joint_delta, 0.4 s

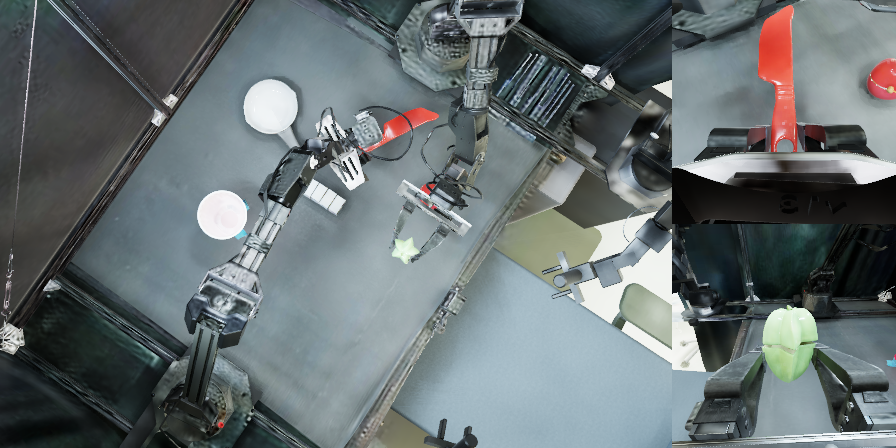R joints 36 4 42 -131 53 149, -166 -16 204, 1 100 -8, 100 -1 1, 39. L joints 9 39 -22 -32 44 55, 14 -165 75, -31 -55 -78, -87 49 1, 23. Camera -99 117 1417, 5 -9 -99, -83 -55 0

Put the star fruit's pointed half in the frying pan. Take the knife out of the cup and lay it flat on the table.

R500496494497503500461 L484552438508497487477
